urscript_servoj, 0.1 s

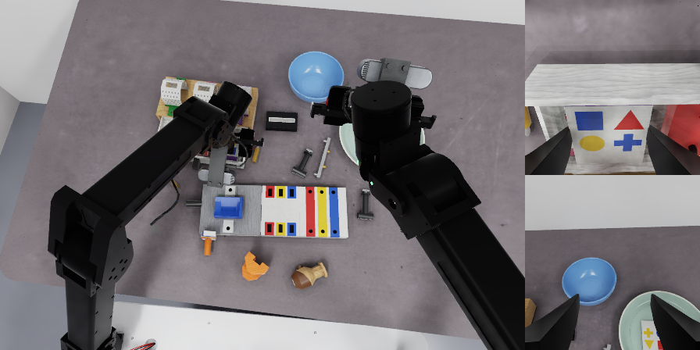R joints 31 95 93 -31 28 17, 455 -133 285, 87 -3 -50, -4 -100 -1, 56. L joints -25 128 103 -51 -6 158, 450 114 30, 26 -1 -97, 4 100 0, 55. Camera 144 5 763, 31 3 -95, 9 -100 0
servoj([0.5384, 1.6655, 1.6268, -0.5361, 0.4974, 0.3044]) # right
rq_move(101) # right
servoj([-0.4450, 2.2270, 1.7909, -0.8899, -0.0998, 2.7613]) # left
rq_move(103) # left

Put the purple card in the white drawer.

rq_move(100) # right
servoj([-0.4464, 2.2360, 1.7856, -0.8753, -0.1009, 2.7604]) # left
rq_move(217) # left
